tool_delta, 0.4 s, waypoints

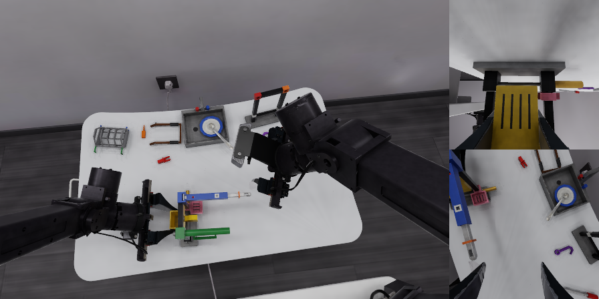R 73 568 190, -44 88 16, 21 -7 97, 60. L -113 678 93, 77 64 2, -3 1 100, 40. Camera 743, 0 93 37, 100 0 0

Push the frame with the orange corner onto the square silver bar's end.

R483603542456515559528 L500500500500500500460
